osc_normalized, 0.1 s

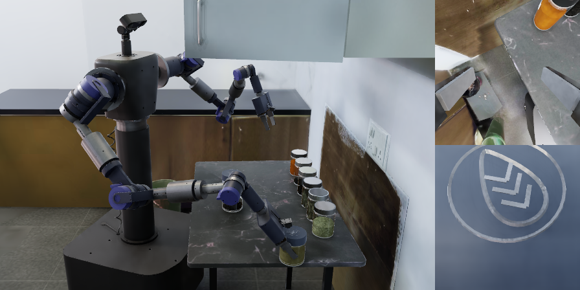R 787 -409 51, 57 20 -80, 34 -94 0, 90. L 493 477 185, 38 -4 -92, -9 -100 0, 89. Camera 989 -1673 873, -33 88 -34, 94 35 0

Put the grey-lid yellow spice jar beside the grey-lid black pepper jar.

[-0.001, 0.000, -0.002, 0.000, 0.000, 0.000, -0.87, 0.000, 0.000, 0.000, 0.000, 0.000, 0.000, -1.00]
